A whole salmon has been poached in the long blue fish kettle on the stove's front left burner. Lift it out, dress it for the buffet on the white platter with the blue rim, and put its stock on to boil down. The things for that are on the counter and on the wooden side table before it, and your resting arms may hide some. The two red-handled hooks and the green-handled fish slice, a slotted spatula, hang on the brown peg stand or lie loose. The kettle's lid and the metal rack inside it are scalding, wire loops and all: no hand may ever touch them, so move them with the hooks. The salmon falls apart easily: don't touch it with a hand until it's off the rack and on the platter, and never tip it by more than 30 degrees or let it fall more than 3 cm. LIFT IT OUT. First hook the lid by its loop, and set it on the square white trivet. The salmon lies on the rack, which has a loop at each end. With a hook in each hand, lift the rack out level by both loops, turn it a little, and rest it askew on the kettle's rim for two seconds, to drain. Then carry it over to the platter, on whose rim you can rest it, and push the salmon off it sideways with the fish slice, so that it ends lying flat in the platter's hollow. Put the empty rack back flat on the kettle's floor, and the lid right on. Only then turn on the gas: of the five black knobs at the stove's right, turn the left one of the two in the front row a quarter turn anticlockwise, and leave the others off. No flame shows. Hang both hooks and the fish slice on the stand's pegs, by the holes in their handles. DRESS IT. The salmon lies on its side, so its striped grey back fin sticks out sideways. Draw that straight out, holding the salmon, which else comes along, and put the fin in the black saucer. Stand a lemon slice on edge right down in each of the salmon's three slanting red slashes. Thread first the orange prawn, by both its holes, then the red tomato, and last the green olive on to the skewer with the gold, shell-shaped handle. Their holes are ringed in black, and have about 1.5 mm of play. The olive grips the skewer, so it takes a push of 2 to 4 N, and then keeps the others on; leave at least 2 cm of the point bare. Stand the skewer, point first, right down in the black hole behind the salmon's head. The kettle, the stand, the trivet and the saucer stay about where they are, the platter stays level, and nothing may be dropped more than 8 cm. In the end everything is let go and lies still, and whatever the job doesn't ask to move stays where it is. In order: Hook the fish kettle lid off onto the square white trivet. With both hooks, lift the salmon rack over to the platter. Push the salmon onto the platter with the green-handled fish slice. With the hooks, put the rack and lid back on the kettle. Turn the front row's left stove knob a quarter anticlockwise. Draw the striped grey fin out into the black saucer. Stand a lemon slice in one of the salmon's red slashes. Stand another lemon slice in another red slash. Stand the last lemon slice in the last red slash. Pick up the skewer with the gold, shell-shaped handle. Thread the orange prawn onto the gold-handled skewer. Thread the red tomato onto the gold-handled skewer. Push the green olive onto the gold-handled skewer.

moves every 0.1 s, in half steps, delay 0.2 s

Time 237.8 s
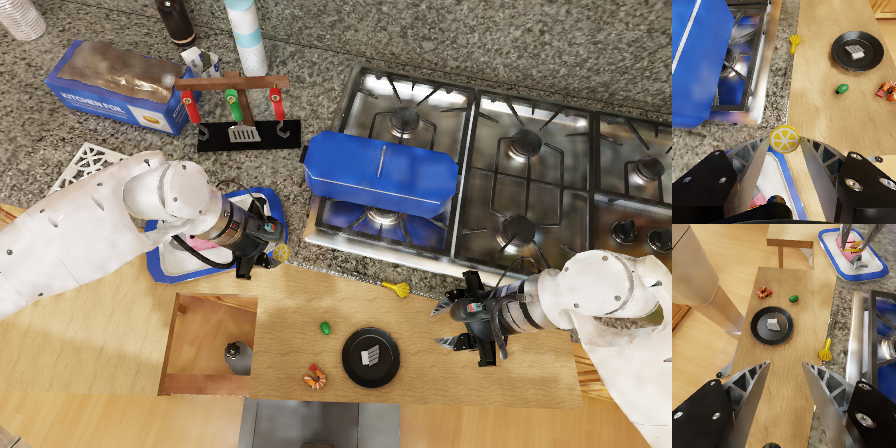C566 R540686280448585497494500600042e600630208 L467692318542591503488509401037e388602257

L445498523497488472490
L451504521497488480490
L455502518497490482490e465542480
L447496523497488474490e461552474
L451502523497488480490
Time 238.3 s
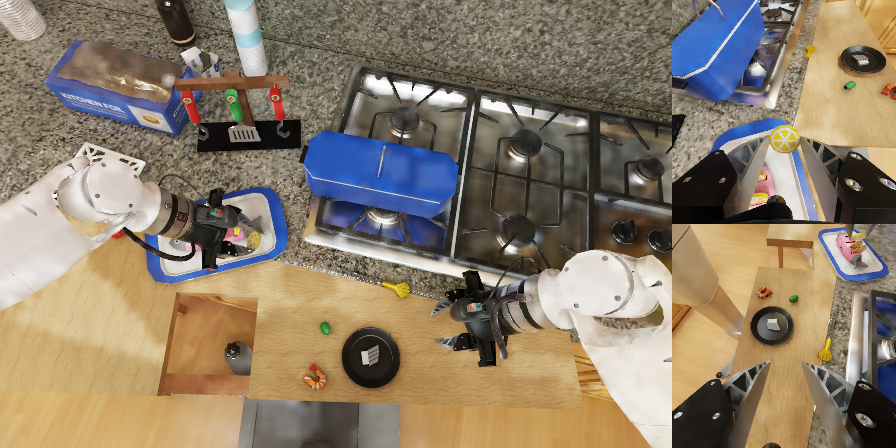C566 R540686280448585497494500600042e600630208 L455692323557582506499509400037e377610251

L457500520499490480490
L447494525499488472490
L449502521497488480490
L453506520497488482490
L455504520499488476490
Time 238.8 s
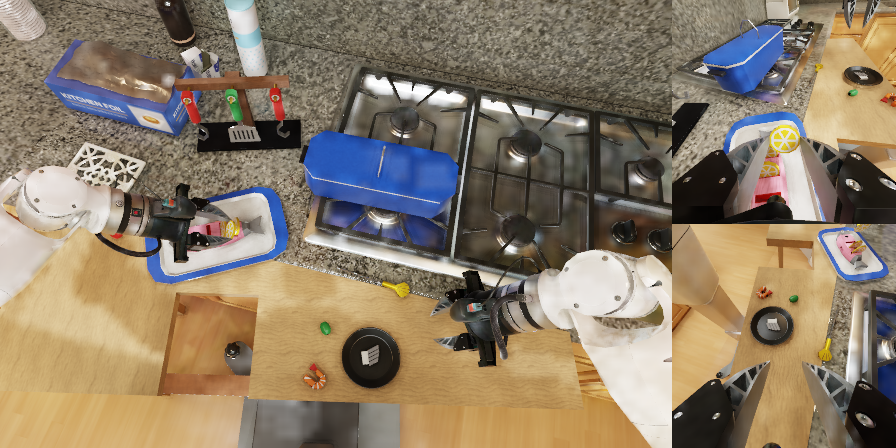C566 R540686280448585497494500600042e600630208 L443691329573567511510506401037e370621246

L449510519497488480490
L469518512497492486490
L481522511499494490490
L484526505500496492490
L486518505500496492490
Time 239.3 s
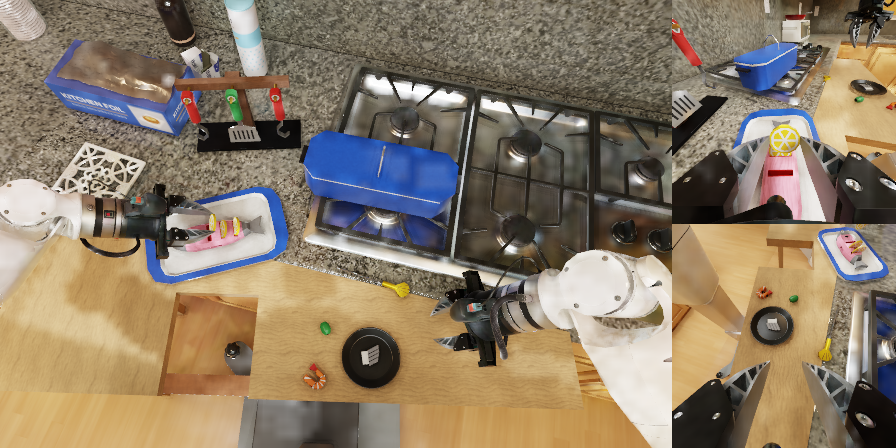C566 R540686280448585497494500600042e600630208 L434693333582555517519502402037e369626246

L488514503498498494490
L494510502
L498510502
L500510500
L498512500e498512498
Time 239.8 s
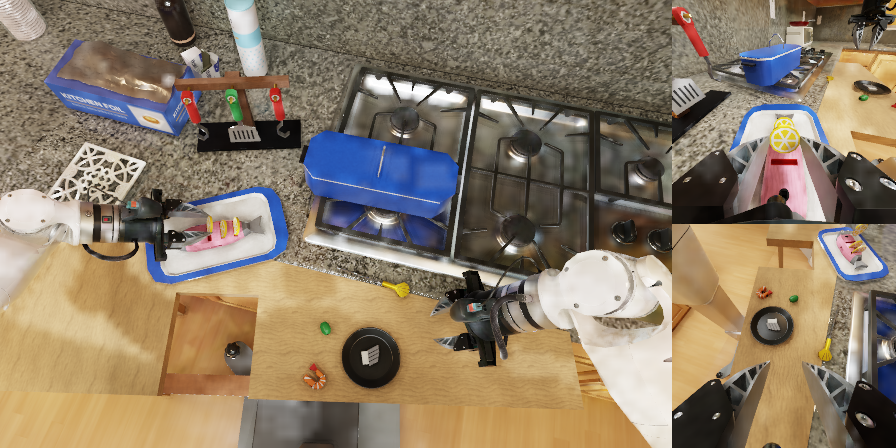C566 R540686280448585497494500600042e600630208 L431697334584551518521501402037e370629247

L498512500e498512498
L496508498
hold
hold
hold
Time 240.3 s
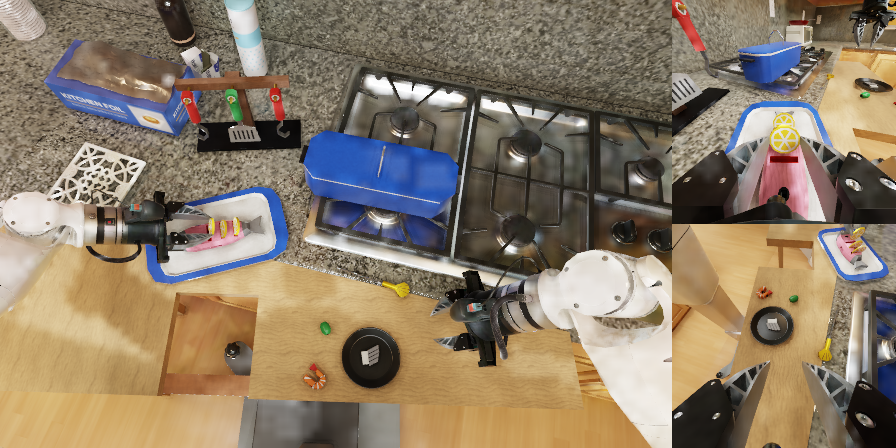C566 R540686280448585497494500600042e600630208 L431700334584551518521500402037e370631248

L496504500500498498490
L494510500
L494512498
L494510498
L496508498
L496508500
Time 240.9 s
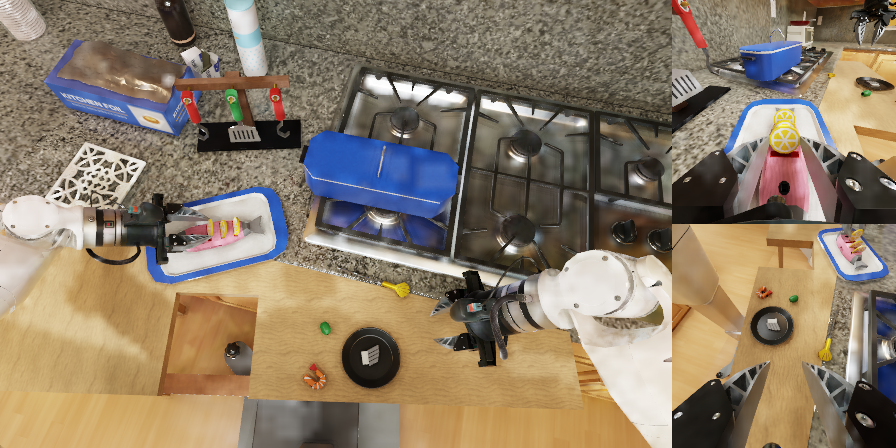C566 R540686280448585497494500600042e600630208 L430701334584550519522500402037e370632248

L502506500
L504506498
L504506498
L504506498
L504504498
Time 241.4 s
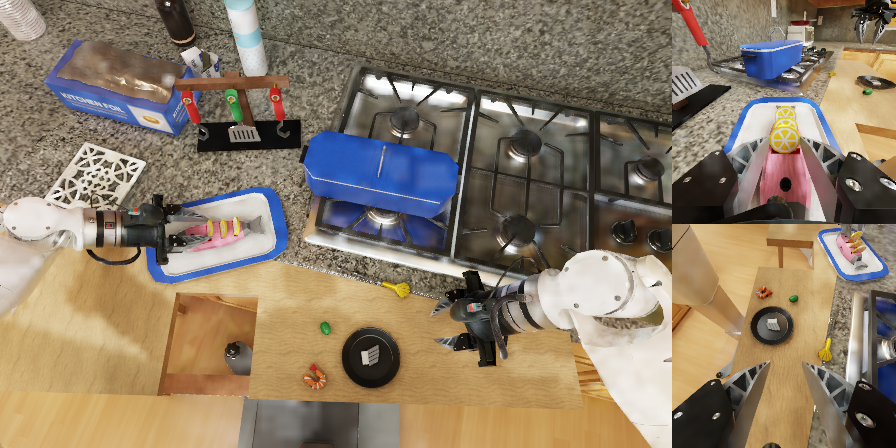C566 R540686280448585497494500600042e600630208 L430703334585550519522501402037e370632248

L502506498
L500508498
L496510498
L496510498
L496508498
